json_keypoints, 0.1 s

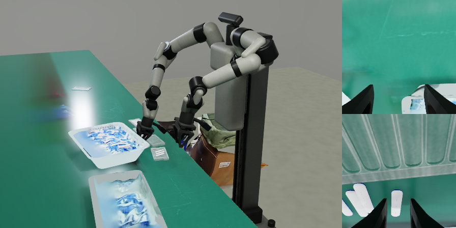R 424 -87 13, 34 0 -94, 1 100 1, 21. L 357 294 160, 26 -1 -97, 7 100 1, 47. Camera 885 1717 839, -31 -89 -34, -95 33 0
{"right": {"points": [383.2, -87.3, 125.9, 424.2, -107.5, 13.0, 424.7, -66.1, 13.4]}, "left": {"points": [325.8, 294.6, 276.3, 359.1, 327.4, 160.8, 354.3, 260.4, 160.0]}}

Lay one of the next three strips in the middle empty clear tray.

{"right": {"points": [383.6, -89.4, 123.7, 424.9, -110.2, 11.1, 425.5, -68.9, 11.2]}, "left": {"points": [325.3, 296.9, 276.7, 358.5, 330.4, 161.3, 354.1, 262.7, 160.3]}}
